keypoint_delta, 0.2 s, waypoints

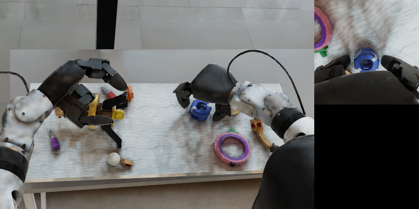R 194 707 555, 0 100 0, -92 0 40, 58, tips -24 63 126, -23 131 118, -53 60 56. L 3 544 428, 93 32 -15, 25 -29 92, 54, tips 5 50 129, 5 113 133, 42 40 58. Camera 780, 11 78 62, 99 -14 0

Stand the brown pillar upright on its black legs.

R500488500506501497495501502t500500500i500499500m500500500 L499500500501498506499501495t500501500i500499500
